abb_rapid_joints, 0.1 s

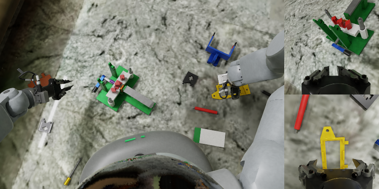R joints 23 52 -138 74 50 -13 -10, 353 -493 63, 3 -21 -98, 100 -4 4, 93. L joints 9 -31 65 -76 -10 -13 18, 494 240 166, 37 -53 -76, -88 5 -47, 19. Camera 115 -5 1261, 24 -5 -97, -20 -98 0
T_ROB_R: MoveAbsJ [23.2,52.1,-137.7,73.7,50.4,-13.4,-9.8], vmax, fine, tool0;
T_ROB_R: g_MoveTo 92.9;
T_ROB_L: MoveAbsJ [8.9,-30.7,65.0,-76.4,-9.9,-12.8,18.3], vmax, fine, tool0;
T_ROB_L: g_MoveTo 18.9;

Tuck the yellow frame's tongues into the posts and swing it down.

T_ROB_R: MoveAbsJ [21.9,53.4,-137.9,72.0,50.2,-13.9,-10.8], vmax, fine, tool0;
T_ROB_R: g_MoveTo 93.3;
T_ROB_L: g_MoveTo 17.9;
